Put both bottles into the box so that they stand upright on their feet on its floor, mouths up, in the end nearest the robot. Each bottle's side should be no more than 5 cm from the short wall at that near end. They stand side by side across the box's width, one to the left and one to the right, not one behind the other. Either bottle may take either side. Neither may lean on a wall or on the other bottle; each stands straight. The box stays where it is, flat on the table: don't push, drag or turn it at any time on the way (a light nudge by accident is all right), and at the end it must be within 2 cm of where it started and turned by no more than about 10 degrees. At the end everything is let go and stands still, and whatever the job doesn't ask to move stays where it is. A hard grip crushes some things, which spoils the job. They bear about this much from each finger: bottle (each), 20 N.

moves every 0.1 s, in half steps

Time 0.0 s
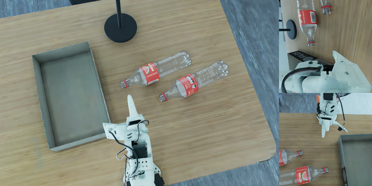C572 R497682293495575566522565428114

R500498504498500498485
R502494508496500498485
R505492514490500497489
R505486520490500495500
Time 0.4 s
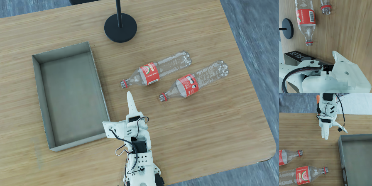C572 R497681294496580560525559424100

R508488526488500493500
R510490531486502493500
R512492535484502493500
R514492539482500493500
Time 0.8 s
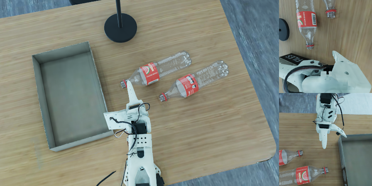C572 R499680300499587550530548418100

R517494543482500493500
R519496545482500493500
R521500547480498493500
R525500547480498493500
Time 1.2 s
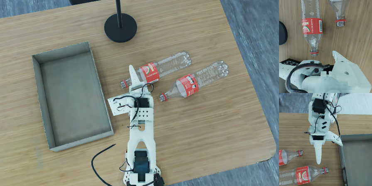C572 R502679309503592539535536413100

R525502543480498495500
R524502541482498497500
R524504537482500497500
R522504533486500499500
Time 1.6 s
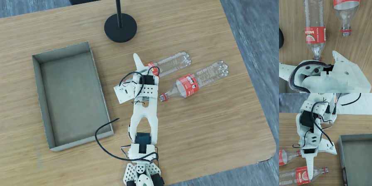C572 R506679317504596527539523411100

R517504521492500498500
R515504517494500498500
R515504515494500498500
R515502515494500500500
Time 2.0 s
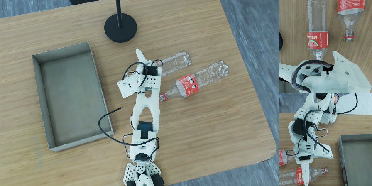C572 R508680321505597522541518411100

R515502513494502500500
R515502511
R513504511496500500500
R513504511
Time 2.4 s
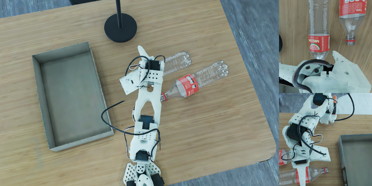C572 R509680323505598519542515410100

R510502507
R508500502
R506498500
R504498500
R506500500
R506500500
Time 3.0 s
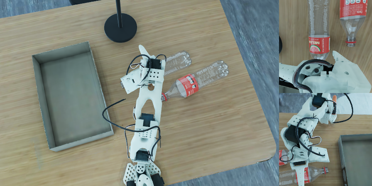C572 R510681323505598519542515410100

hold
hold
hold
R500514500494500500500
R500528500490500501500
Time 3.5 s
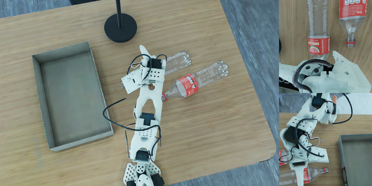C572 R510682323505599516541513410100

R498546502488498501500
R498550504492498500500
R498546504494498500500
R496526502
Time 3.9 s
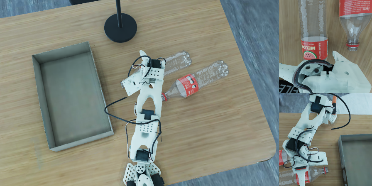C572 R510690323504599509541507409100

R498522502
R496522504500498500500
R498526500
R498518502
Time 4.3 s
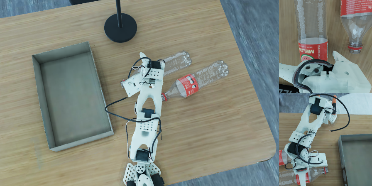C572 R510694324504600508541506409100

R494512506500498500494
R493510510500498500494
R493510512500498500488
R493510514500500500488
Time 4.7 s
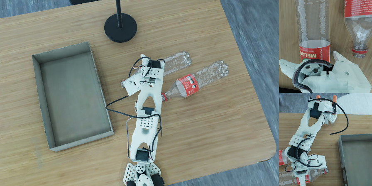C572 R511697326504600509541506409089

R492508508500500500488
R494504504500498500488
R492500502500498500488
R492500500500498500488
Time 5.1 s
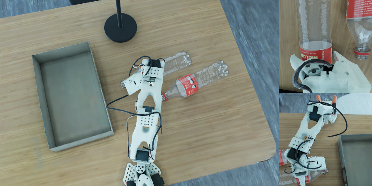C572 R511697326504600508541506409073

R494500500500498500488
R494500502500498500488
R494498502500498500488
R496500498500500500488
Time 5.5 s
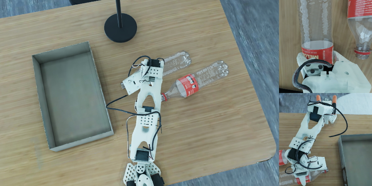C572 R510697326504600508542506409062

R498500500500500500488
R498502500500500500488
R500500502502500500494
R500502500500500500494
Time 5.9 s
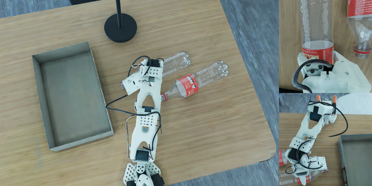C572 R510697326504600508541506409061

R500500500500500500494
R500500500500500500504
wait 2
R500480500502500500500
R500462500504500500500
R492438498510502499500
R484416503518504499500
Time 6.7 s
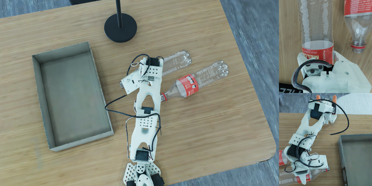C572 R509691325504600509540507409061

R456420499524510503500
R433438492527518508500
R427448488525516511500
R435454488523514513500
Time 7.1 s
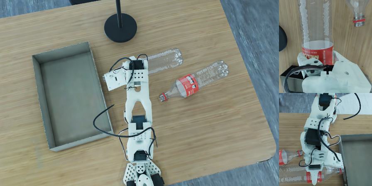C572 R496680323501598522528521406061

R437460488521514515500
R457470493515508511500
R459470490513508511500
R449464483515512517500
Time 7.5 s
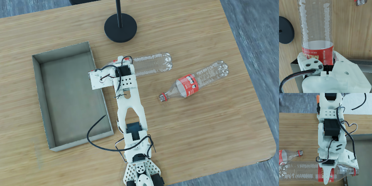C572 R486675320496595530517530406061

R437458480519510521500
R441458478517510523500
R440458474518510527500
R449464477516508525500
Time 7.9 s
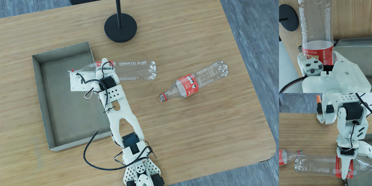C572 R474668315484591539503540409061

R452464473514506525500
R448460469514508531500
R461466476512504525500
R462466474510504527500
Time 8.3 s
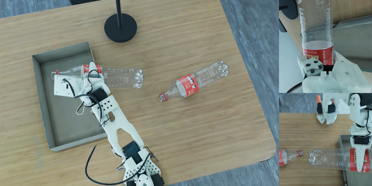C572 R465663310472584546491545411061

R456462467510506537500
R468470474510502527500
R472470476508502526500
R464464468506502536500
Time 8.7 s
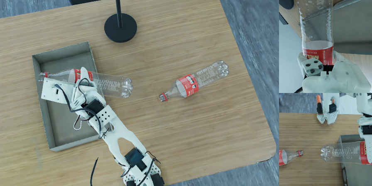C572 R458658304457575550478545413061

R460460462507500544500
R464464462505500544500
R468468462503498542500
R470468464501498542500
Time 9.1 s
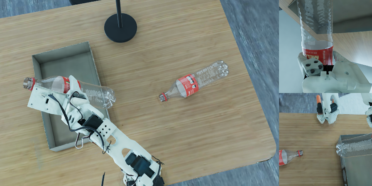C572 R450652297438560551465537414061

R474472466499498544500
R476472467499496544500
R478474467499494542500
R480476469499494542500
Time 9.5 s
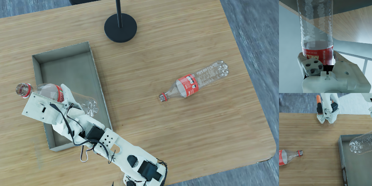C572 R445648290422541548458524412061

R491484483500496526500
R493486482499496524500
R491482481498496530500
R491484481498494526500
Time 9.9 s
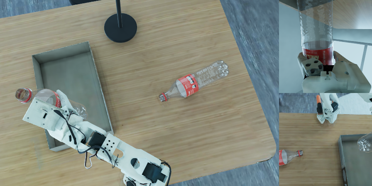C572 R442647287415529545458514411061

R493484484499496524500
R495484486497496524500
R495486486497496522500
R497486490501496516500
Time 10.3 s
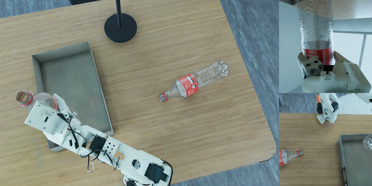C572 R441646284411519542459506409061

R497488490501496518500
R497486488497496522500
R500488492499498514500
R502488496502498508500
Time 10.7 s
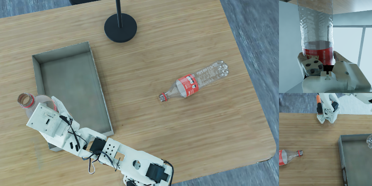C572 R440646283409512540460501408061

R502490500502500506500
R502490500502500506500
R502490500
R502490500
